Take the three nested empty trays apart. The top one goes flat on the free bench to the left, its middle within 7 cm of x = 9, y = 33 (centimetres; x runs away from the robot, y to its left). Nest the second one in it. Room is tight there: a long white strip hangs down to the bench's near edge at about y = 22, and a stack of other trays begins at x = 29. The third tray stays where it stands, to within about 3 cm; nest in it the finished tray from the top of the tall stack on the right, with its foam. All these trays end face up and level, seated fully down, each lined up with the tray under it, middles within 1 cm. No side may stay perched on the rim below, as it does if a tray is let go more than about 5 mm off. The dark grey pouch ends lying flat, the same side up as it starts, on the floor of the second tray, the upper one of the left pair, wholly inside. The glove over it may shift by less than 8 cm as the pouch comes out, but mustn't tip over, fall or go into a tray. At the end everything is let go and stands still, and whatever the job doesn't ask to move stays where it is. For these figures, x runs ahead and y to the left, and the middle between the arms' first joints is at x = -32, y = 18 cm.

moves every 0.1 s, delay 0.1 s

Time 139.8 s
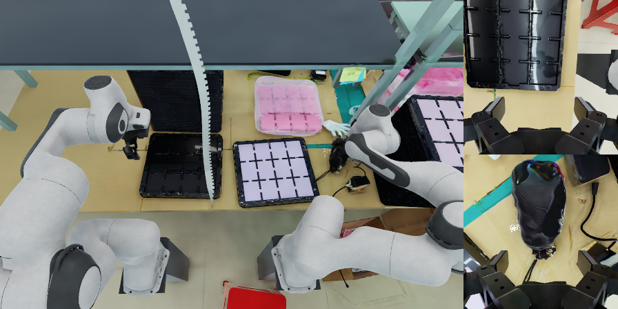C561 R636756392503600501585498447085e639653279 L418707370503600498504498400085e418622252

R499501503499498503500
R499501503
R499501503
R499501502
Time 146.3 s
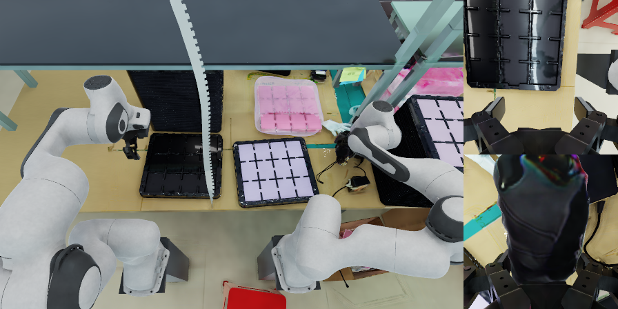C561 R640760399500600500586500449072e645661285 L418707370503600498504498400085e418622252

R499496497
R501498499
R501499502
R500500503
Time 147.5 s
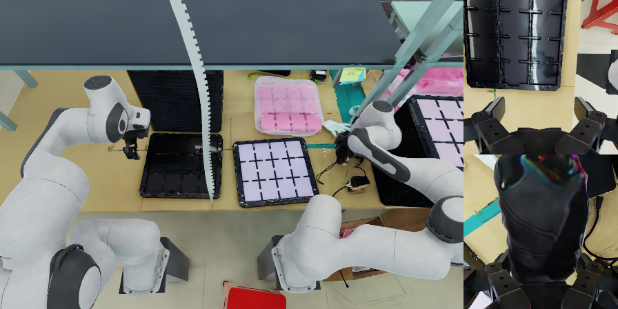C561 R640759397500600500586499449072e643658284 L418707370503600498504498400085e418622252

R499501502
R499500502
R500500502
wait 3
R492500501
R483501502
R469501502500502500490
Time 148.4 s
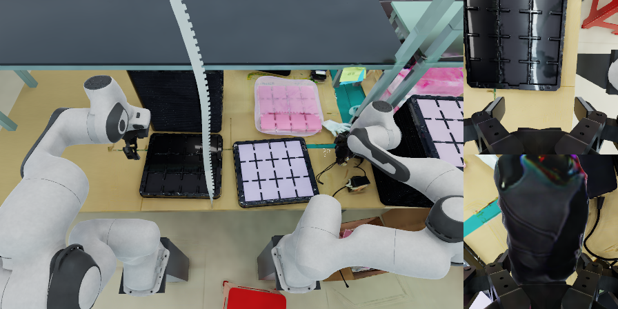C561 R639759397500600500586499450072e643658285 L418707370503600498504498400085e418622252

R456501501
R449500499500504500490
R447499498501504499490
R447499497501504499490
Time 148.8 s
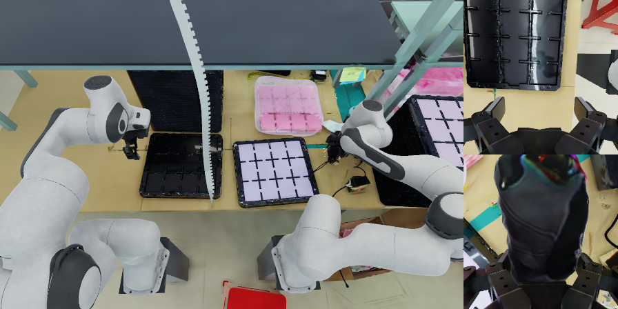C561 R628760399499600499586501449072e643658287 L418707370503600498504498400085e418622252

R449499497501504498490
R462499496500504498490
R463499497500504497490
R462499497500504496490
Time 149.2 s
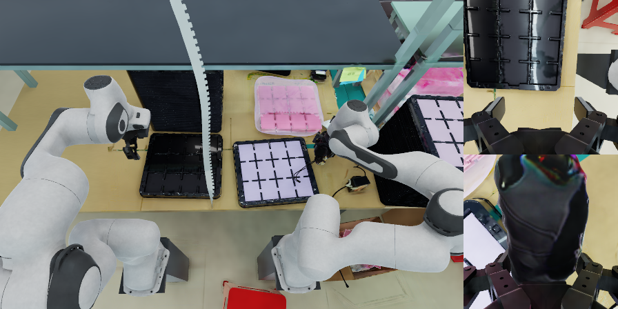C561 R613760398497600499585502448072e643658290 L418707370503600498504498400085e418622252

R457498498501504496490
R465498497501503496490
R464498497501503496490
R464499497501503495490
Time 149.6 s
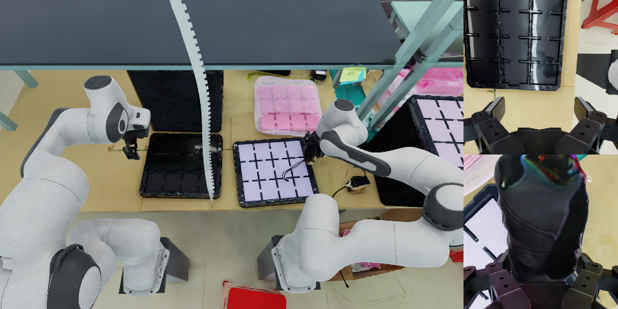C561 R601760398496600499584503446072e643657294 L418707370503600498504498400085e418622252

R459499497501504495490
R467499497501503495490
R465498498501503495490
R465498499501503494490
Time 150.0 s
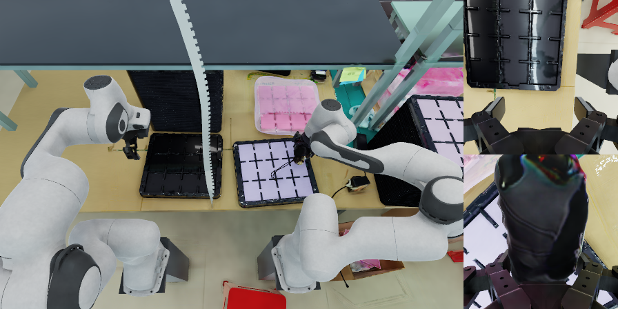C561 R589760398495600498583503444072e642657300 L418707370503600498504498400085e418622252

R461498499502504495490
R468498498502503495490
R466498498502503495490
R465498498502504494490
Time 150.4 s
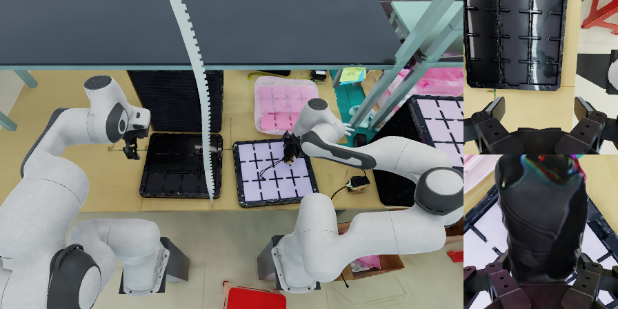C561 R577760398496600498582503443072e641657306 L418707370503600498504498400085e418622252

R461498499502504495490
R468498499502503495490
R466498499502503495490
R465498500502504495490
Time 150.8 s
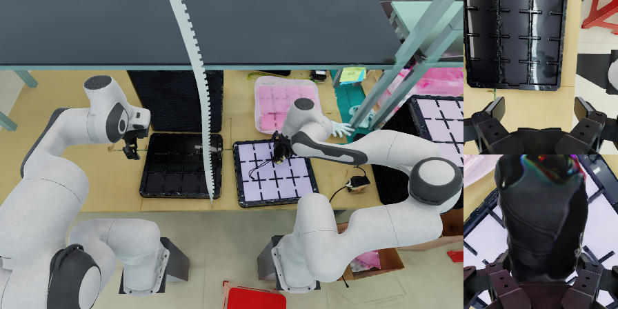C561 R565760398496600498581502442072e638656314 L418707370503600498504498400085e418622252

R461497501502504495490
R470497501502503495490
R468497503502503495490
R467497504502504496490
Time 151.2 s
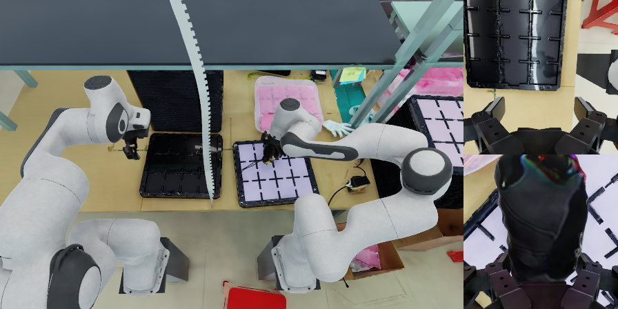C561 R552759397497600498580502441072e635655321 L418707370503600498504498400085e418622252

R462498505502505496490
R470499504501504496490
R468499505501504496490
R466499505500504496490
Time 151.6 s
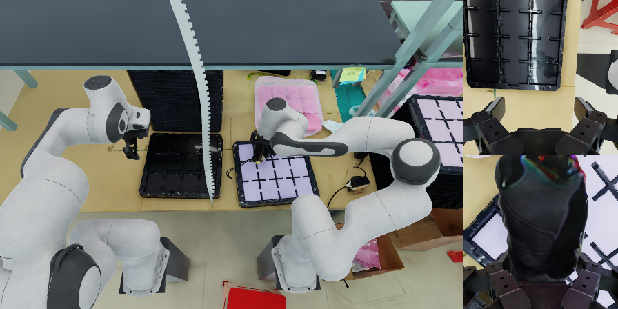C561 R539759398497600499580501440072e629655331 L418707370503600498504498400085e418622252

R462499506500504497490
R470499505500504497490
R468499505500504496490e470489525
R466499505499504496490e468491526
